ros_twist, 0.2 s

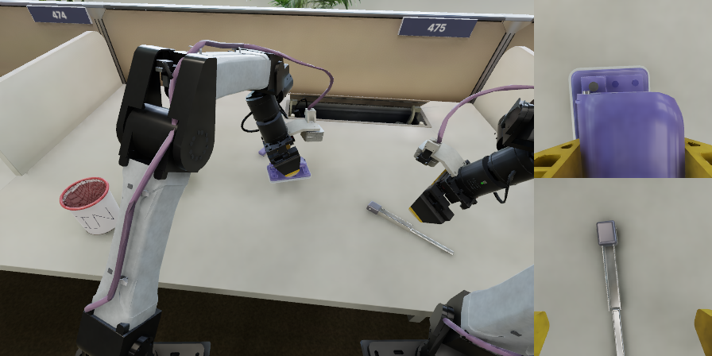R 272 -296 95, 35 34 -87, 67 -75 -3, 94. L 391 -24 81, -9 -37 -93, -97 -17 16, 55. Camera -89 33 505, 72 -1 -70, -1 -100 0

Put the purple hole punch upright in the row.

right_twist: {linear: {x: 0.000, y: 0.000, z: 0.000}, angular: {x: 0.00, y: 0.00, z: 0.00}}
right_gripper: {position: 0.094}
left_twist: {linear: {x: -0.033, y: -0.120, z: -0.035}, angular: {x: -0.10, y: -0.13, z: -0.46}}
left_gripper: {position: 0.048}
